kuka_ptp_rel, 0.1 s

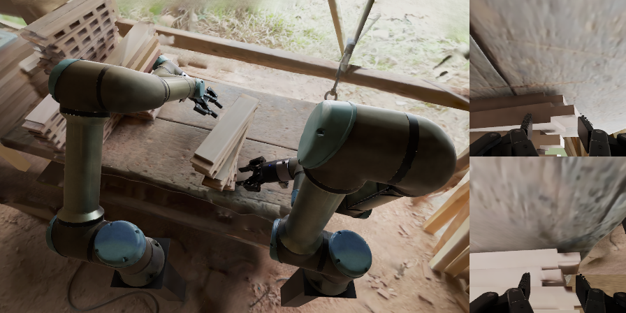R joints 77 -84 159 -163 -35 -93, 309 -13 58, 15 80 -58, -98 18 0, 56. L joints 79 -46 84 -117 -144 105, 642 97 62, -26 -77 -58, 95 -32 0, 55. Camera -198 -3 939, 56 1 -83, 4 -100 1

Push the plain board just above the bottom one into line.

R: PTP_REL {A1 0.53, A2 2.02, A3 -0.50, A4 -1.84, A5 0.01, A6 0.55}
R: GRIP(55.2)
L: PTP_REL {A1 -0.10, A2 0.23, A3 0.73, A4 -2.13, A5 -0.10, A6 -1.27}
L: GRIP(54.8)
